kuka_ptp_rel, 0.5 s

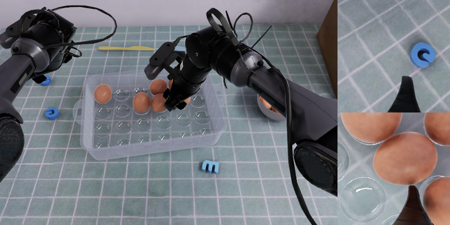R joints 34 142 -134 2 61 -24, 488 33 36, 29 23 -93, 82 -57 12, 52. L joints -8 129 -117 39 62 -73, 553 362 71, 38 47 -80, 81 -59 4, 55. Camera 48 48 543, 61 1 -79, 0 -100 -2

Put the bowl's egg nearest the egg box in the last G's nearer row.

R: PTP_REL {A1 -0.05, A2 -0.72, A3 -1.08, A4 -0.03, A5 1.75, A6 0.02}
R: GRIP(51.5)
L: GRIP(54.6)
